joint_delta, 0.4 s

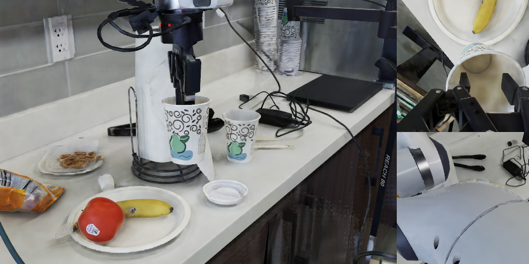R joints -7 -12 -11 -125 0 109 125, 448 -137 219, -6 7 -100, 60 -79 -9, 48. Camera 113 639 499, 35 -87 -36, -93 -37 0

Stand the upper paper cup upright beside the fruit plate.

R565480607419503572645501
